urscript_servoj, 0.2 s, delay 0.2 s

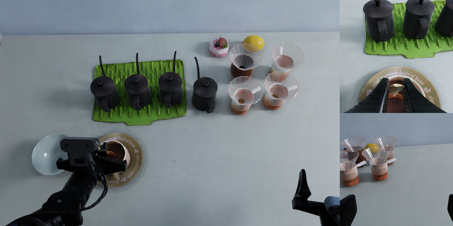R joints -6 2 -1 1 18 -1, 180 -318 170, 97 -9 -23, -10 -100 0, 100. L joints -46 56 -19 68 36 -94, 246 229 152, 80 0 -60, 0 -100 0, 16. Camera -1 6 862, 44 6 -90, 5 -100 -4
servoj([-0.0978, 0.0332, -0.0088, 0.0112, 0.3164, -0.0100]) # right
rq_move(0) # right
servoj([-0.8102, 0.9707, -0.3285, 1.1851, 0.6215, -1.6482]) # left
rq_move(213) # left

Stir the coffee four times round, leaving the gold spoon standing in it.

servoj([-0.8642, 0.9942, -0.3383, 1.1914, 0.6004, -1.6438]) # left
rq_move(255) # left
